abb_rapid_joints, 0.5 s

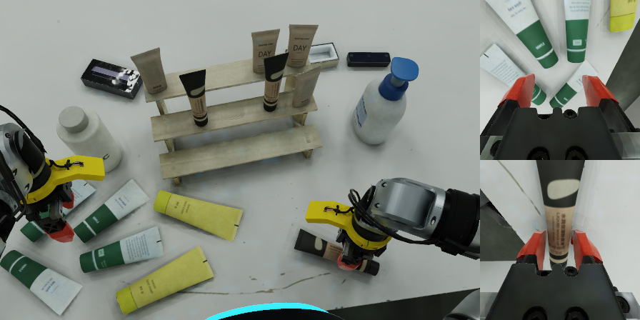R joints -63 -72 61 -29 66 82 31, 167 -165 24, -22 11 -97, 86 -45 -24, 28. L joints -113 71 -123 21 -34 17 -86, 263 261 91, -25 -4 -97, -95 -19 25, 56. Camera 83 20 639, 41 -5 -91, -12 -99 0
T_ROB_R: MoveAbsJ [-63.3,-72.0,61.1,-28.8,66.4,81.9,30.9], vmax, fine, tool0;
T_ROB_R: g_MoveTo 27.9;
T_ROB_L: MoveAbsJ [-113.0,71.2,-122.8,21.2,-34.3,17.0,-86.4], vmax, fine, tool0;
T_ROB_L: g_MoveTo 55.6;

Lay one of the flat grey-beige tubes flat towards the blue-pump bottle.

T_ROB_R: MoveAbsJ [-66.0,-73.3,65.7,-27.0,69.7,78.8,28.7], vmax, fine, tool0;
T_ROB_R: g_MoveTo 41.0;
T_ROB_L: g_MoveTo 55.4;
